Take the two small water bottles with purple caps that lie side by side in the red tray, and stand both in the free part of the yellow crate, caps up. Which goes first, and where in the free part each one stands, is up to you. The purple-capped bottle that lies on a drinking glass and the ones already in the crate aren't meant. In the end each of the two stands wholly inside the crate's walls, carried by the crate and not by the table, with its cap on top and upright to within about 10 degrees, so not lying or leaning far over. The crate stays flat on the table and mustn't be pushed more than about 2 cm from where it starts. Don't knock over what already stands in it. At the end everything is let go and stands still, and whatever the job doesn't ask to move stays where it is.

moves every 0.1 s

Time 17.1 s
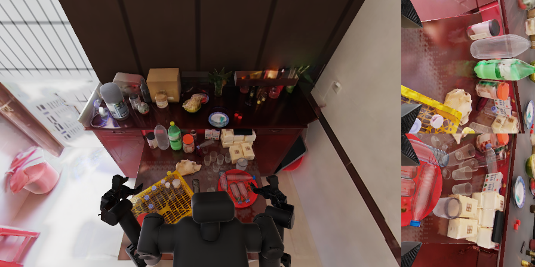C551 R592778372480559578596497527103e584767250 L398778371531559575592501461104e434772271

R500502498501497496500
R499503496501493491500
R499510489502486481491
R497514486503480474492
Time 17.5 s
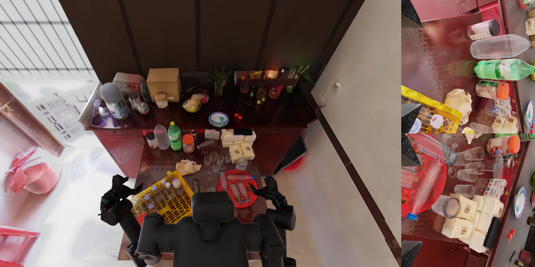C551 R591778371481559578589477540100e589761243 L398778371531559575592501461104e434772271

R496522480501476470486e544456462
R495523480502474469490e547452469
R496525479502473469487
R498525479501473469490
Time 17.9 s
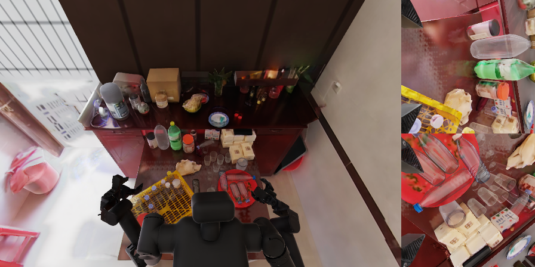C551 R589785365481565574550442564086e605744232 L398778371531559575592501461104e434772271

R498524480502472469487
R497523482502472470490
R498524482502472471487
R498522484502471472491
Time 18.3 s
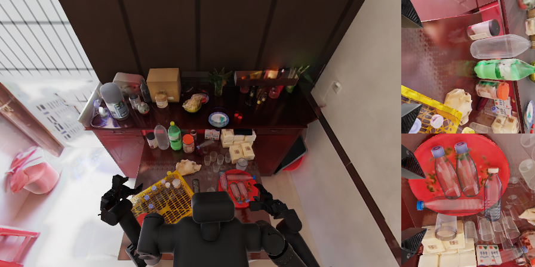C551 R588793359482571568492430571072e618730232 L398778371531559575592501461104e434772271

R499523484502470472487
R499522486502470472490
R498522487502470473487
R497521488502469474491
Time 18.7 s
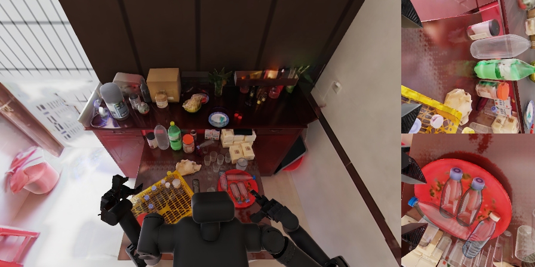C551 R587801354483576563437442552058e628720240 L398778371531559575592501461104e434772271

R498521489502468474487
R499521491502468475490
R499521492502468476492
R499520493502467476500
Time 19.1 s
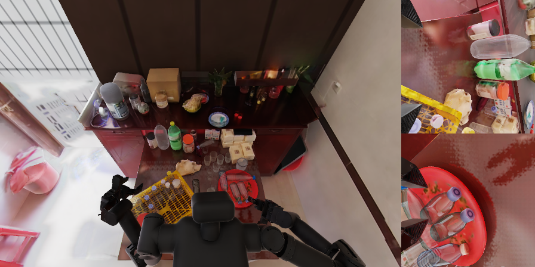C551 R586808351484580558407468518047e634714250 L398778371531559575592501461104e434772271

R499519494502468477500
R499518496502469479500
R499514496501478485500
R499510497500486491500
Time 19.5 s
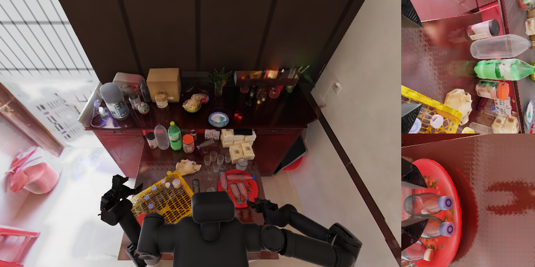C551 R586815350485583554403498476046e639709264 L398778371531559575592501461104e434772271

R499506497499493496500
R500503498
R501501498
hold
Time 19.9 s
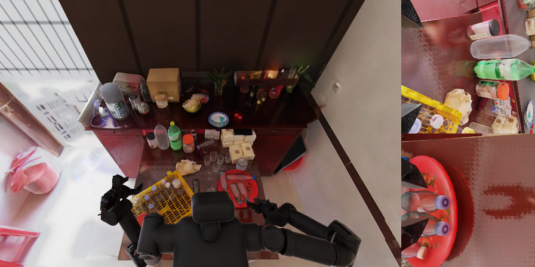C551 R586815350484584552404500472046e639709266 L398778371531559575592501461104e434772271

hold
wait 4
R500505501
R499510502
R498520505500502499500
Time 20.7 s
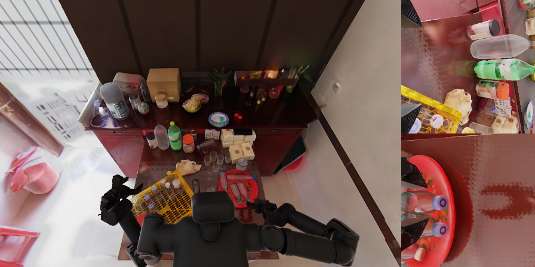C551 R586818350485584553404499473046e639708271 L398778371531559575592501461104e434772271

R497528509500503499500
R496532510
R497533511
R498526506
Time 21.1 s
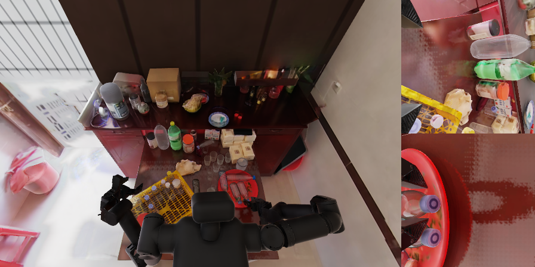C551 R584828356486583554403500476046e638705295 L398778371531559575592501461104e434772271

R498518502
R499508501500500499472
R500503501500500500472
R500501500500500500479
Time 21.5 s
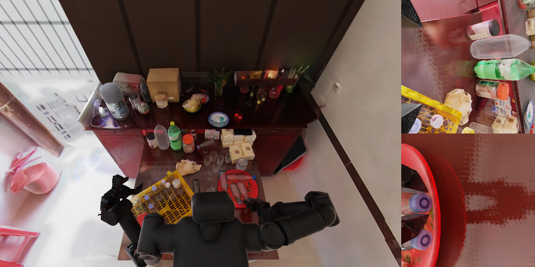C551 R584832357486584553403500475033e635706302 L398778371531559575592501461104e434772271

R500500501500500500485
R500500500500500500485
R500500500500500500485
R500493500
R500485501
R499471505
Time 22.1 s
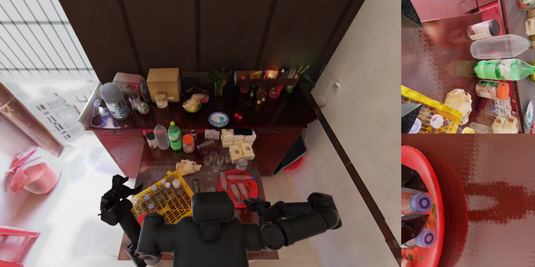C551 R584829356487585552403500475033e637705297 L398778371531559575592501461104e434772271

R498460509
R496463514
R495472516503501501490
R497486510
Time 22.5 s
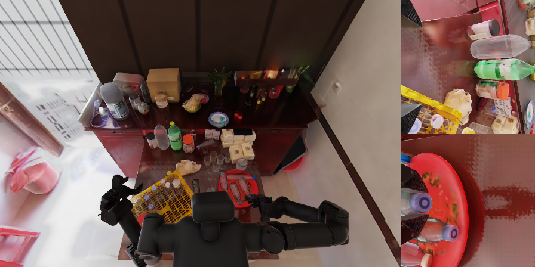C551 R584818359487584552403501475033e640704285 L398778371531559575592501461104e434772271

R498494505
R499498501
hold
hold
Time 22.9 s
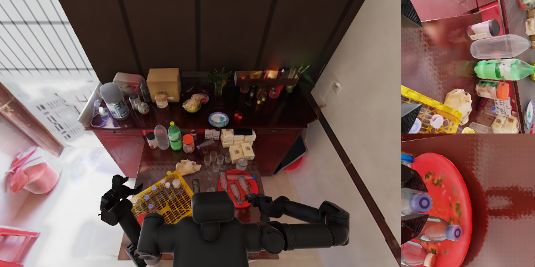C551 R583817359487584553403501475033e640705284 L398778371531559575592501461104e434772271

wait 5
R496491502499500504490
R493483503499500507490
R480464507498503515490
R468451506496504522490
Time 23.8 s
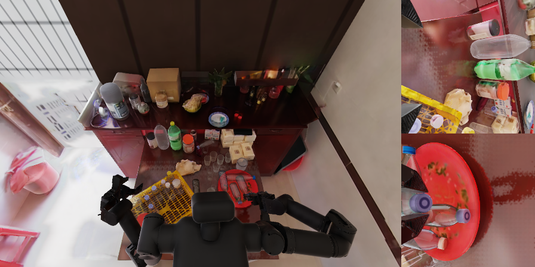C551 R577808359474583549404483477033e640709275 L398778371531559575592501461104e434772271

R458446507494506524490
R455451503491507523490
R452458498488507521490
R451464495486507519490
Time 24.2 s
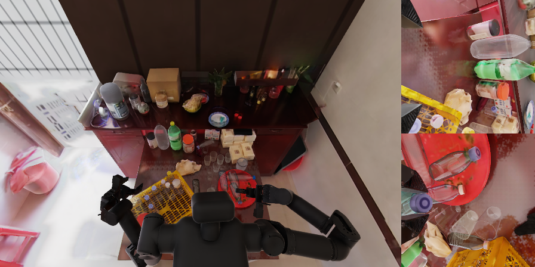C551 R557789359451577541414449493033e640709275 L398778371531559575592501461104e434772271

R451470493484508517490
R451475490482508516490
R451479488481509514490
R451482487480509513490
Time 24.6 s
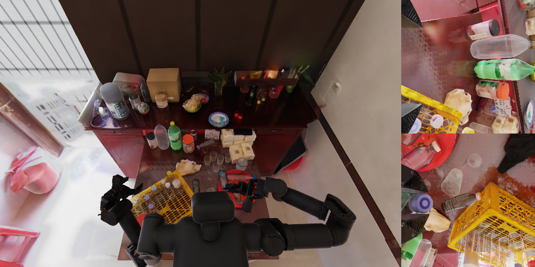C551 R539778357438572531429432517032e640701287 L398778371531559575592501461104e434772271

R452485485479509512490
R453487485478510510490
R454487485478510509490
R453488485478511508490
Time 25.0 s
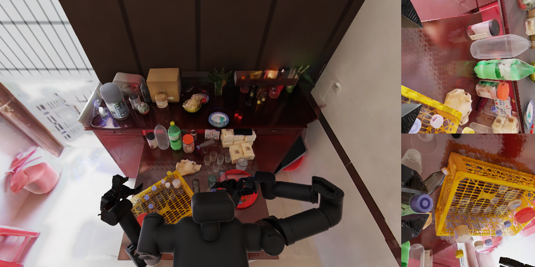C551 R519771352429568520448431550032e634691305 L398778371531559575592501461104e434772271

R454490486479511507490
R454490484479511507490
R455491485478512507490
R455492485478512506490
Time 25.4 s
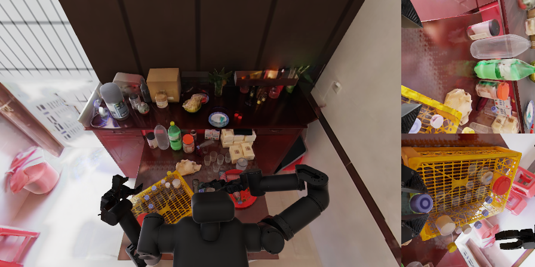C551 R498766347423563512471450582032e623688322 L398778371531559575592501461104e434772271

R455493486478512506490
R454493486479512505490
R448495484478513505490
R442495482478513505490
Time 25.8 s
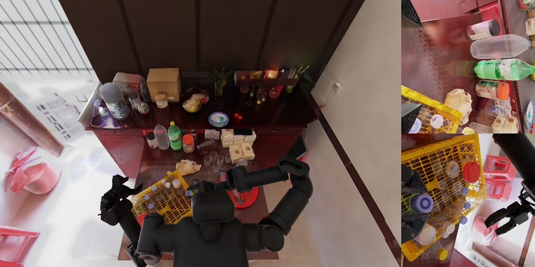C551 R478763342420559508494478597032e608691336 L398778371531559575592501461104e434772271

R436501480481511504490
R432505479485509503490
R443526479490505502490
R456546483494502502490
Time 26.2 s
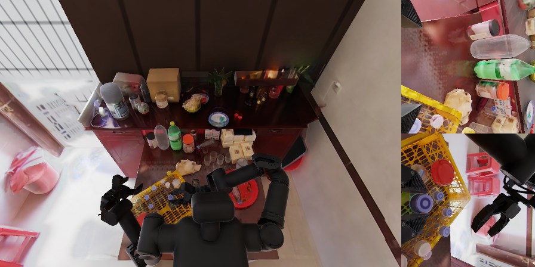C551 R454768337417556508506495600032e587701348 L398778371531559575592501461104e434772271

R479564490496502500490
R495569494
R502560497
R502550496
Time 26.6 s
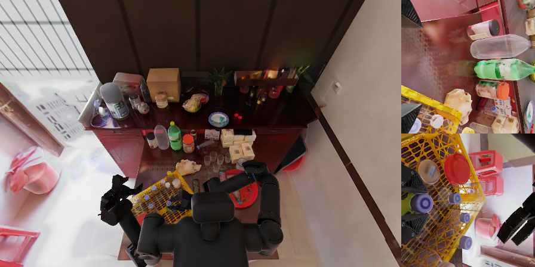C551 R450791336417556508507497600032e580717347 L398778371531559575592501461104e434772271

R501535497
R501528497
R500517498e501517494
R500512498e503515494
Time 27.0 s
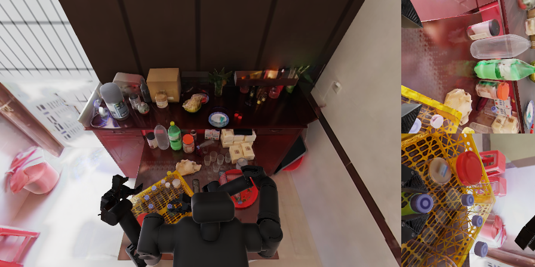C551 R450800335417556507507498600032e579724345 L398778371531559575592501461104e434772271

R500506500
R501503501
hold
hold
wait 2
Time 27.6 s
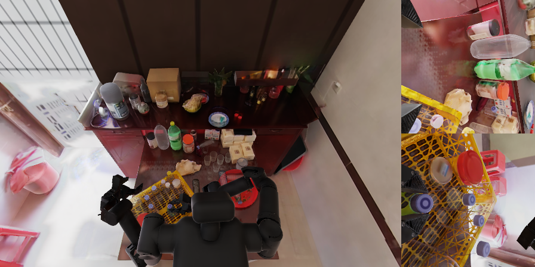C551 R450801335417556507507498600032e580726344 L398778371531559575592501461104e434772271

R500501500500500499522
R500501500500500500522
R499500500500500500518
R499500500500500500507
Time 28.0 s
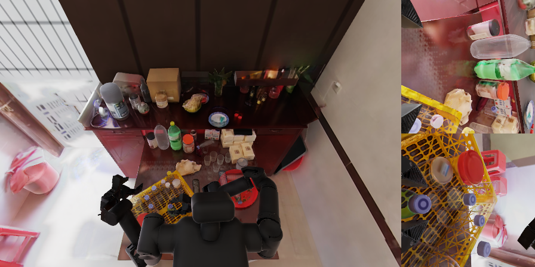C551 R450801335418556507507498600052e580726344 L398778371531559575592501461104e434772271

hold
hold
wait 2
R508494500
R517488500
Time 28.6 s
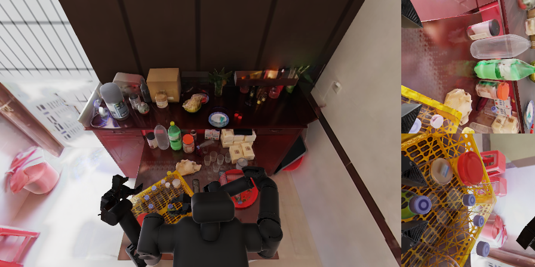C551 R452799335417556507507498600052e583724344 L398778371531559575592501461104e434772271

R540480503503498499500
R557476505506496498500
R568480512515490496500
R571485513523485495500
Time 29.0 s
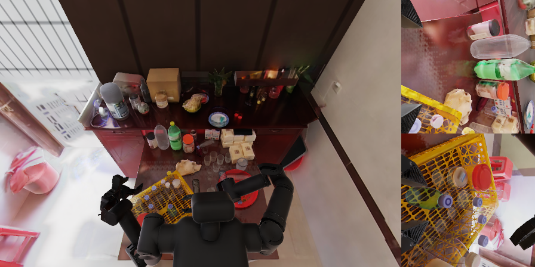C551 R474791336419558506495482598052e600711341 L398778371531559575592501461104e434772271

R566493514527484494500e551463476
R559497513528484493500e542469475
R553500511529484492500
R551501511529484491500
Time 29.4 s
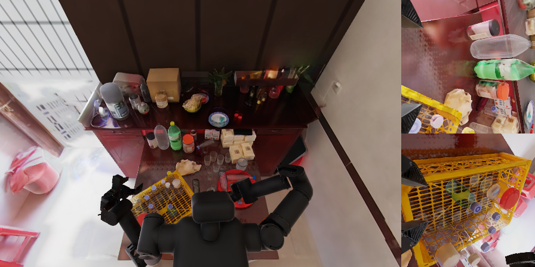C551 R497790340423563512467446577052e616698331 L398778371531559575592501461104e434772271

R551504510528484490500
R552506512528484489500
R553508511528485487500
R554509511528486486500e521483471
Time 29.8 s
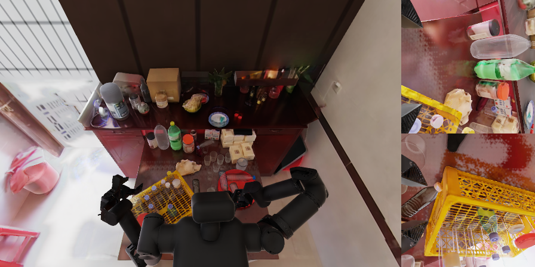C551 R518792344432569522440429538052e624688322 L398778371531559575592501461104e434772271

R555512510526487485495e518486473
R556515511525488483495
R558518509524488480494
R559521507523489478500
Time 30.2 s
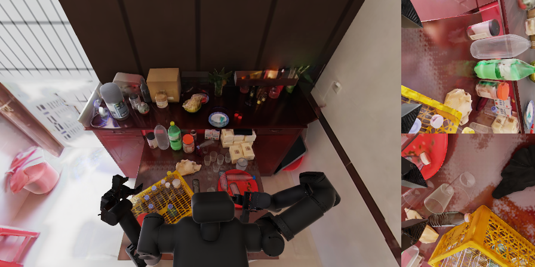C551 R538797348443574536421439503048e627682315 L398778371531559575592501461104e434772271

R561528504520490475500
R561534500518491473500e496510510
R558542495513492471500e495523514
R555548489508494470500
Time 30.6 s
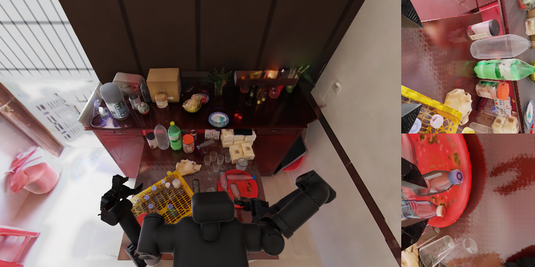C551 R562809350469580551405477478046e625685319 L398778371531559575592501461104e434772271

R534538489504495479500
R517528488501498487500
R506514493500499494500
R499506494
